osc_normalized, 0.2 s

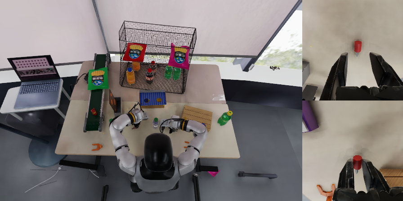R 275 -131 26, 0 -10 -99, 97 -23 3, 13. L 302 128 42, -3 7 -100, -91 -42 0, 35. Camera -146 44 1126, 51 -2 -86, -1 -100 2

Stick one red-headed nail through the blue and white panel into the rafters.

[0.035, 0.005, 0.096, 0.069, -0.045, -0.013, 1.00, 0.000, 0.000, 0.000, 0.000, 0.000, 0.000, 0.14]
